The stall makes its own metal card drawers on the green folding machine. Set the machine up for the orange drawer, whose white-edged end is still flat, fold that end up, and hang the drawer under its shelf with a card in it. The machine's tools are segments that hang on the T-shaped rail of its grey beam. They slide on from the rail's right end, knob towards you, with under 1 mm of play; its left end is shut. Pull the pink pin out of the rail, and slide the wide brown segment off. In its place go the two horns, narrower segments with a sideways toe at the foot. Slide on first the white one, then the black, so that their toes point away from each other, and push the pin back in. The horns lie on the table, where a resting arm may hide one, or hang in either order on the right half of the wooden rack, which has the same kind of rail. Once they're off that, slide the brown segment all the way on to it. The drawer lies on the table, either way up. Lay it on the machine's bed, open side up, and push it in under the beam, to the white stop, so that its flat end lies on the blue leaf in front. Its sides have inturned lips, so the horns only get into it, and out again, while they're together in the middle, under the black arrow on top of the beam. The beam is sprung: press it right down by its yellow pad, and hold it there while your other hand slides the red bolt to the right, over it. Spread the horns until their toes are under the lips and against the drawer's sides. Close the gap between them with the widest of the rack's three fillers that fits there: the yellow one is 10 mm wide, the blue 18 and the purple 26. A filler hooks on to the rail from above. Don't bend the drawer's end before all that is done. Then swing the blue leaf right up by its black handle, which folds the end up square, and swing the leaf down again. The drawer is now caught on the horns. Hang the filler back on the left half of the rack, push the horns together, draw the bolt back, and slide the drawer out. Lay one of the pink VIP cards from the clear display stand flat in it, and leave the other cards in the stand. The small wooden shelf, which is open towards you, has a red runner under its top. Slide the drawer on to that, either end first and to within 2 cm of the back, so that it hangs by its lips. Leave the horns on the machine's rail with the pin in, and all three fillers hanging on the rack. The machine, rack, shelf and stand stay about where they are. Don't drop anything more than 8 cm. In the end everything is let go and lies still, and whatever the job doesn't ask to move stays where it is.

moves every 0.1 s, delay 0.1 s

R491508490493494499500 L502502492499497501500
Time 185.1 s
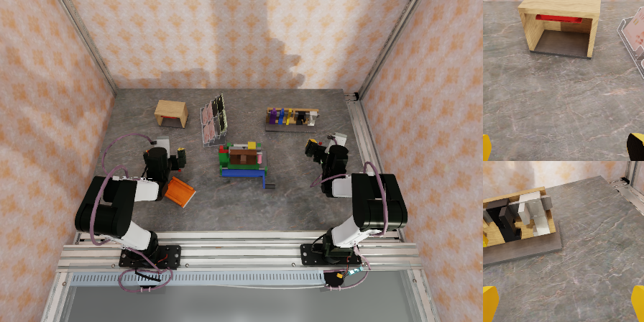C561 R586718389510536593598515484093 L428722385489545588599506510093

R481516480487489498500 L504504483497494501500
R472511468483483497486 L515501471497492502491
R465501462483478496486 L526495464499492502491
R460489460485475495483 L537486463503493502488
R458487459485474494489 L541484463505492502493
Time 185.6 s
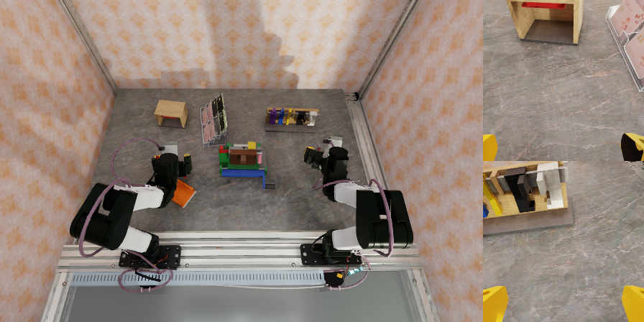C561 R579717380498548588599510497075 L440721376488546588599508509081

R458487458485474494484 L544487464504492502489
R459482459487474494489 L545489466503493503492
R461474464490475494485 L548484472505493502488
R463471467493476495490 L552479477507494501492
R469472474495480496489 L554482479506495501488
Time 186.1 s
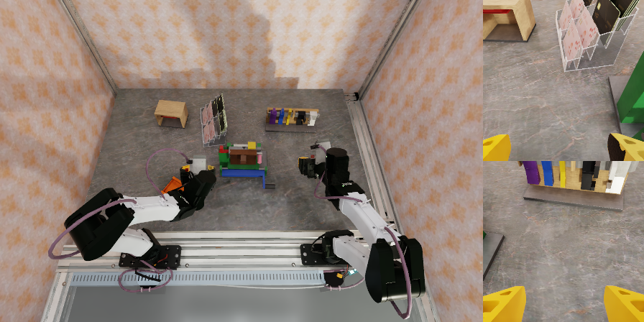C561 R564707367476559577596503528049 L470716361494542591600509503061

R473475478497483497494 L554483479505496502492
R479476486500488498493 L556482481505496501489
R483474494503491499500 L558482483505497501492
R489477498504494500500 L554485487505497501490
R493480500504496500500 L550487490505498502494
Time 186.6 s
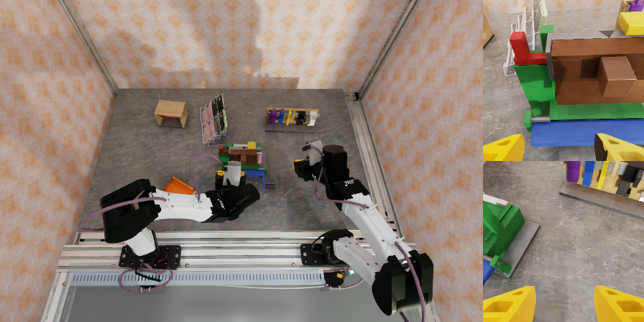C561 R558702363469561573592501538041 L497711355499539592600506499045

R495484499503497500500 L541489493504498502493
R495485499503497500500 L536489495504498502495
R496484500504497501500 L527489497503498501500
R496484501504497501500 L521490498503499499500
R496485501504498501500 L510494499
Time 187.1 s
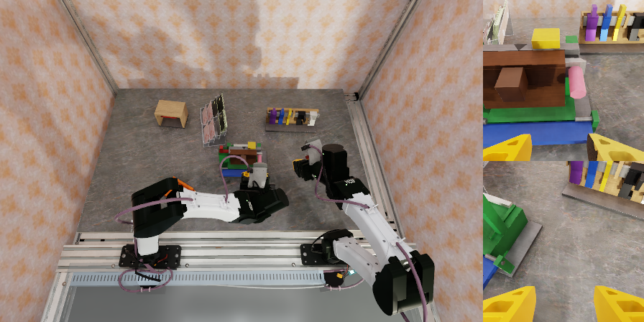C561 R558701363468560573592501539041 L514708354502537593600502497038

R497490500502498501500 L503496499502498502500
R498497499 L501497499502498502500
L501497499502498502500
L500497499502498502500
L500497499502498502500
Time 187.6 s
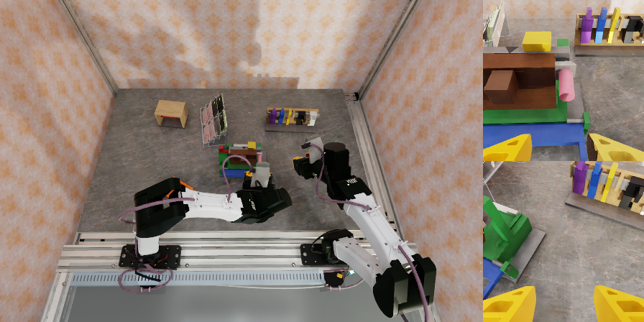C561 R557698363466559574591501541041 L515707354502537593600502497038

L499498499502498502500
L498499499502499502500
L498500500
hold
hold
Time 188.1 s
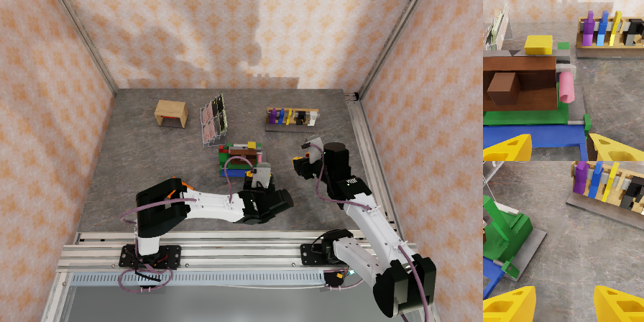C561 R557698363466559573591501541041 L515707353500535594600503499038

hold
hold
L507502509499501498500
L513503516499502495500
L513502517499502495500
L513500521499502494494
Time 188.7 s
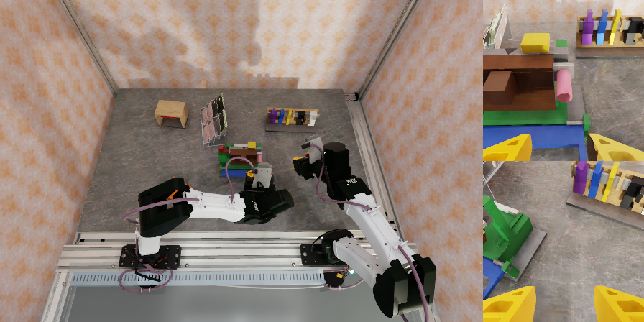C561 R557698363466559573591501541041 L516709355500535594600503499038

L512498522500502494494
L511498520500502495500
L509498518499503496500
L509497516499503496500
L508496516499503496500
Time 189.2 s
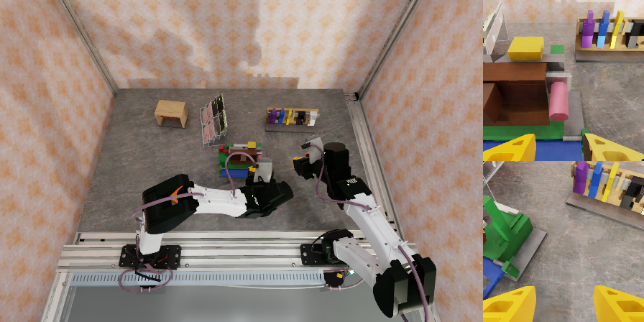C561 R557698363466559573591501541041 L517710360500534594600502499032

L508497513499502496500
L505498512499501498500
L503498511500501499500
L500499511500500500500
L498500511
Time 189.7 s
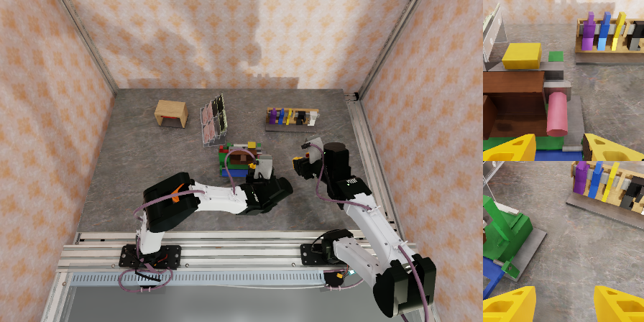C561 R557698363466559573591501541041 L517710363499534594600503499032

L500500509
L501499508
L502499506
L502499506
L501499506
L501499506
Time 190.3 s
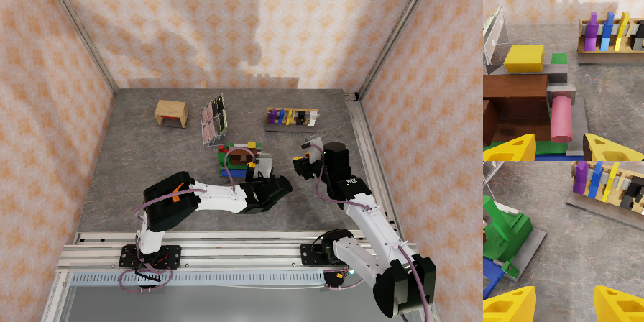C561 R557698363466559573591501541041 L516710364499534594600504500032

L501499505
L502500503
L502501501
hold
hold
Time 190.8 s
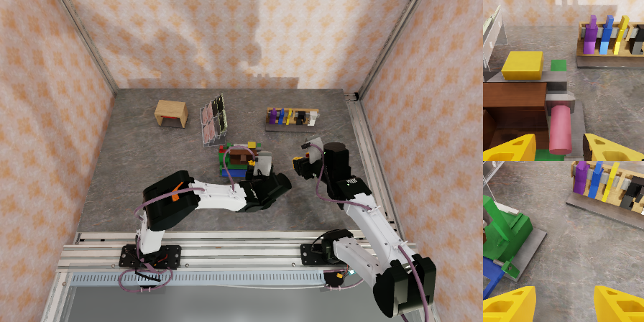C561 R557698363466559573591501541041 L517709365500534594600502499032

hold
hold
hold
L499501500500499501495
L499501500500499501495
L499501500500499501495
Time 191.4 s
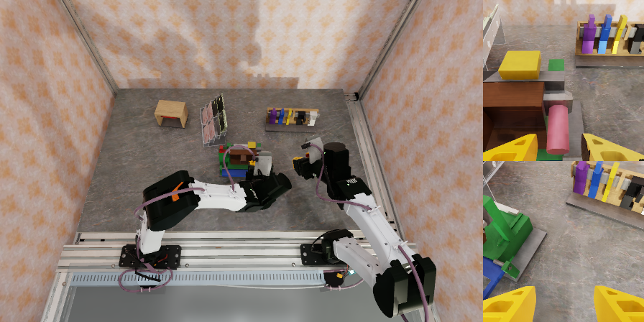C561 R557698363466559573591501541041 L517710365500534594600502499028

L499500500500499501495
L499500500500499501495
L499499500500499500495
L499499500500499500495
L499498500500499500495
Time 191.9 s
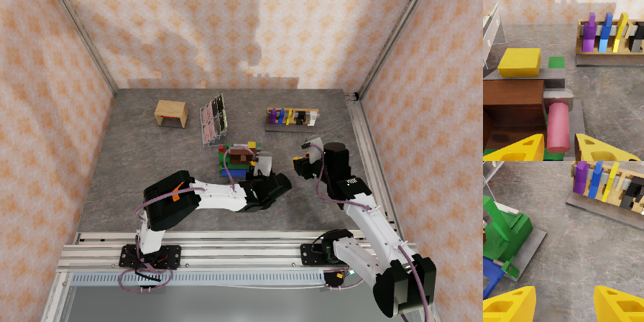C561 R557698363466559573591501541041 L517710365500535594600503499019

L500498500500499500495
L500498500500499499495
L500498500500500499495
L500499500501500499495
L500499500501500500495
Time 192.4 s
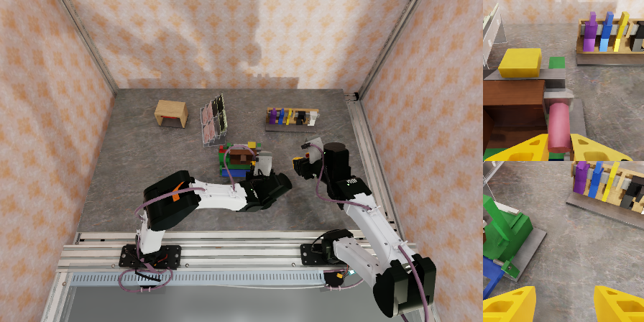C561 R557698363466559573591501541041 L517710365500535594600503499013

L500499500501500500495
L500499500500500500508
hold
hold
hold
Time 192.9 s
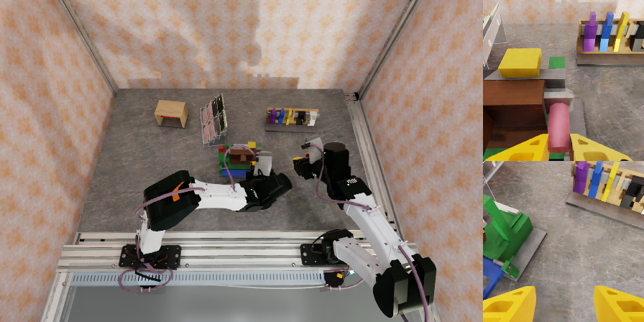C561 R557698363466559573591501541041 L517710365499535594600503499013

L497501495500500501500
L495502490499499503500
L494501487500499503500
L491500485501498504500
L491498483501498504500
L491498483500498504500
L491497484
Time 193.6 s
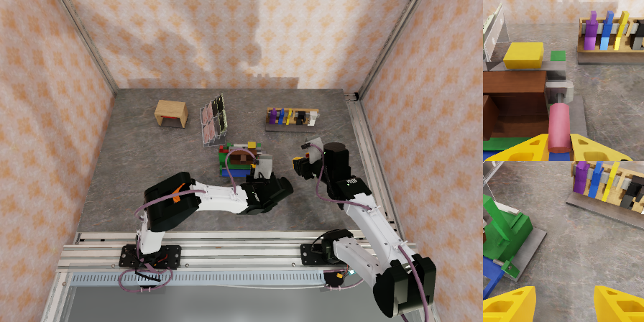C561 R557698363466559573591501541041 L516710361498534594600504501013

L491496488
L494497491500500501500
L497496492499501500500
L500497492499502499500
L501497491
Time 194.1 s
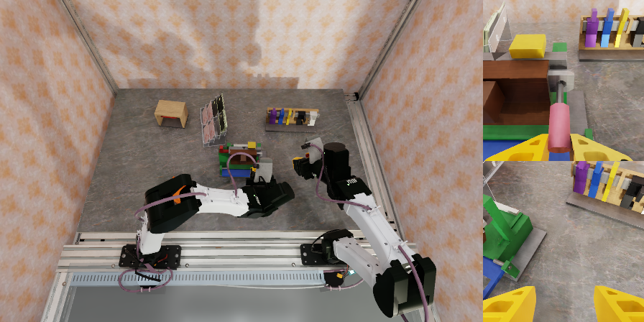C561 R557698363466559573591501541041 L516711360497534594600504501013

L501497491
L500497492
L500497493
L499497494
L499497494
L499497494
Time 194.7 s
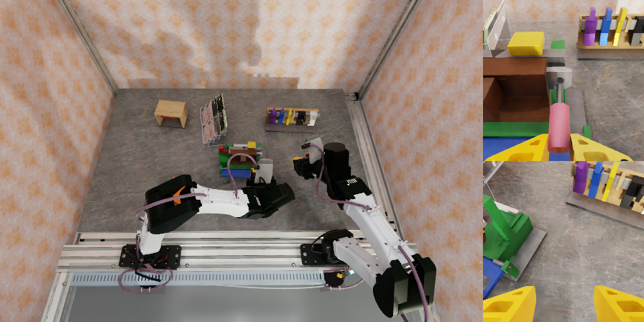C561 R557698363466559573591501541041 L517711359498534594600504500013

L499496496
L498496498
L498497499
hold
hold
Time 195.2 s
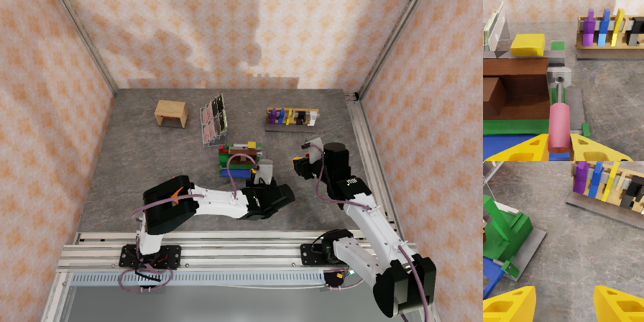C561 R557698363466559573591501541041 L516709358499534594600504500013

L500502500
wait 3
L495502492499500501500
L489502485499500503500
L481493478498501505500
L477481476497502506500
R505498497500508499500 L470464478496503506500
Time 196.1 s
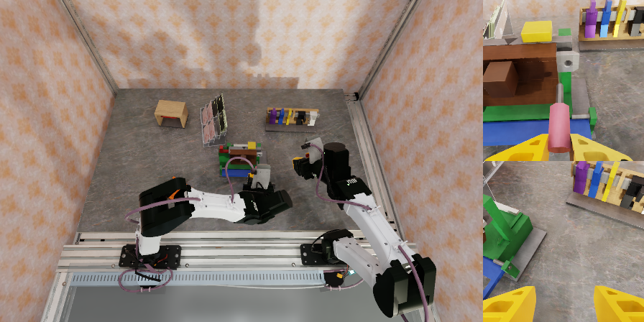C561 R557698363466559573591501541041 L512709352500537593600508497013

R510497494500516497500 L466454478494505506500
R504488487503520498500 L462448479493507507500
R499481481505522499500 L460447479493508508500
R492480481507522500500 L458451482493510508500
R490481485508522501500 L457452485492511508500
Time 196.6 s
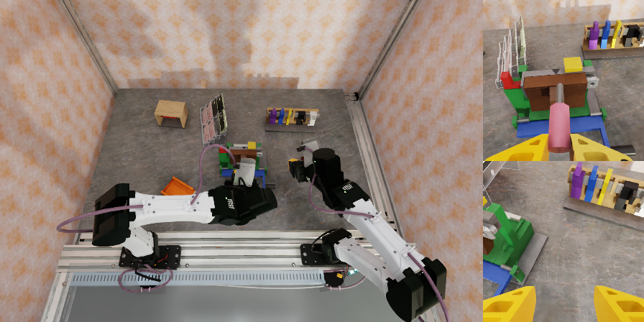C561 R551694357475555579595497532041 L498685344507543590599505490013

R484478491510523504500 L457456489492515507500
R479474496513524507500 L457461493492517505500
R468477499514524509500 L461468501494520502500
R459483501515524511500 L467475507495521499500
R452491505515523511500 L474492513498522501500
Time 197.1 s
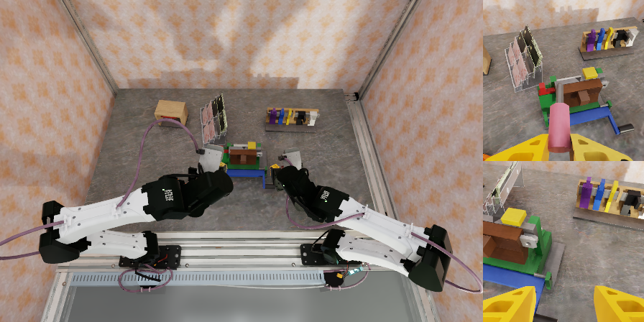C561 R534693351485548587598496519041 L478667342523548584597499474013

R449496508514522512500 L481502517499523501500
R452502514513519512500 L488511522502522501500
R455507517512517510500 L494511526505522499500
R465511517510514507500 L497519532507520498500
R471510516509511505500 L498524538508518498500
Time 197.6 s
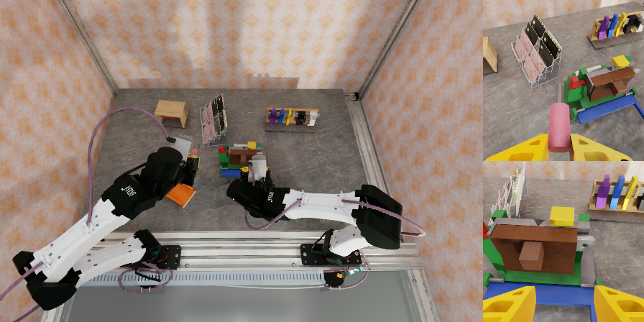C561 R512703354498540592600498503041 L461676352530554579594499465013

R481506511506507502500 L499529538508516499500
R487504507503504499500 L500528537508514500500
R492498504502503499500 L502522533508512500500
R496496502502503499500 L502519530507510500500
R499495501502503499500 L499514521504506500500
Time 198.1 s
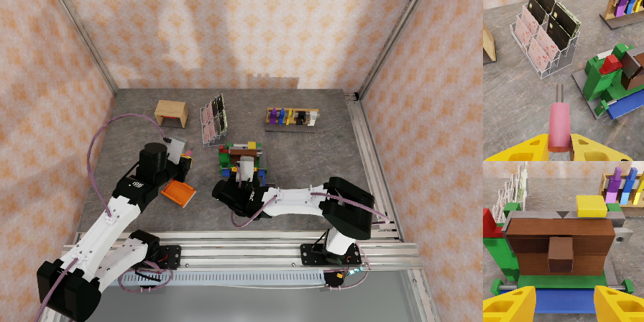C561 R507707357501539592600499500041 L454696362533560573591500459014

R501497501502503498500 L496510514502502501500
R501497501502502497500 L499500512504502500500
R501497501502502497500 L502497511505503500500
R502498500502502496500 L503495511505503500500
R502499500501502496500 L504493511505503499500
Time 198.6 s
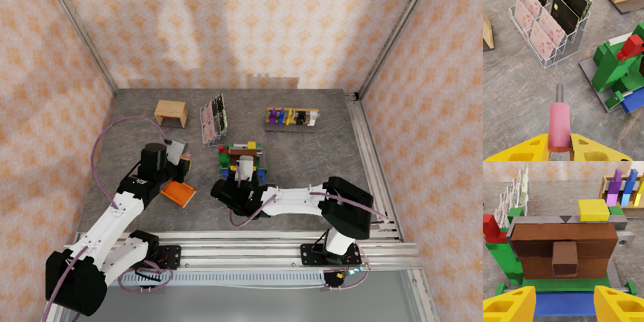C561 R506706357501538593600500498041 L452701362531562572592500460014

R503500499501501497500 L504493511505503499500
R503501499 L504493511505503499500
R502501500 L504492510505503499500
R502501500 L504492508505502499500
R501502499 L503492505504501499500
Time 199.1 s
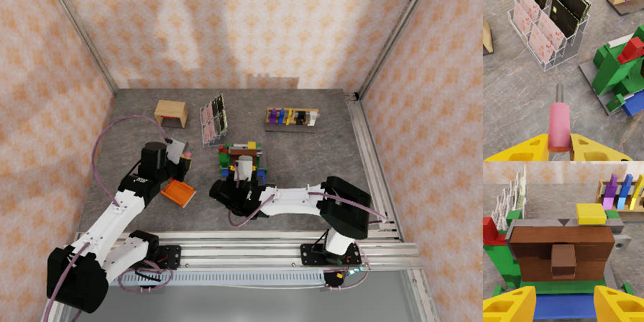C561 R506706357503537593600498497041 L452700365533560573591501458014

R501502499 L501495503
R501502499 L500497501
R501502500
R501502500
R501502500
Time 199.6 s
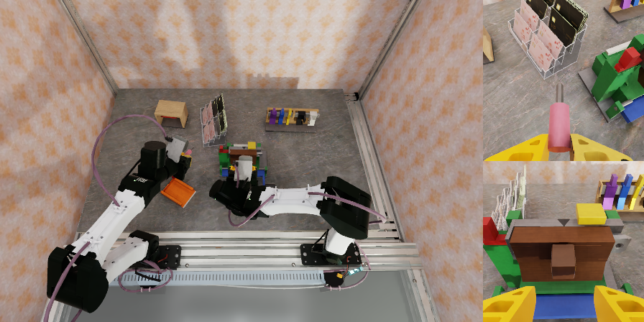C561 R507706357503537593600498497041 L453699365534558574590501457014

R501501500
hold
hold
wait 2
R496503508499498502500
R493507516498496503500
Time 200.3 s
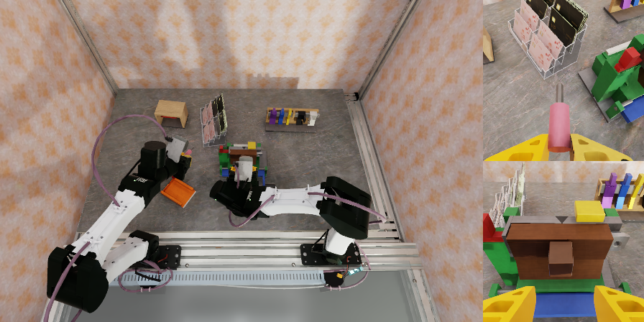C561 R507706357503537593600496498041 L453699365534558574590501457014

R493509523498496503493
R494510529498497503493
R499506525499497503494
R505502518499497504500
R514500510500497504500
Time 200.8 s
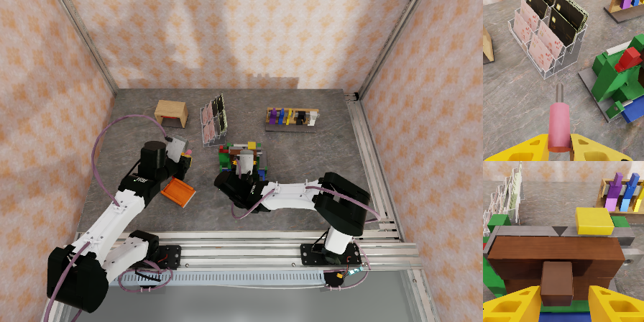C561 R508709365502538592600496499032 L453699365534558574591501458014

R522497506500498504500
R521493504501499503500
R519490504501500503495
R515490504501500504495
R515490504501500504500
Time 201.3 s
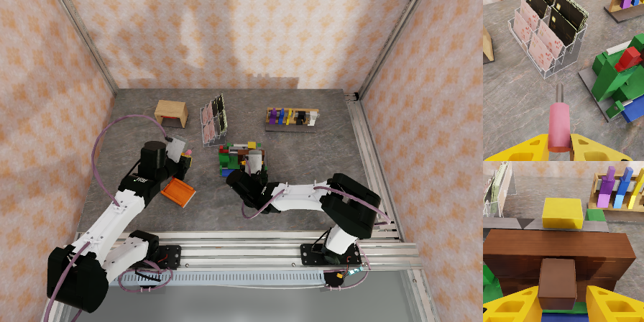C561 R516711365501539592600496501028 L453699365534558574591501458014

R515491504501500504500
R510490504501500504500
R508491504502500504500
R508491504502501504500
R509491503502502504500
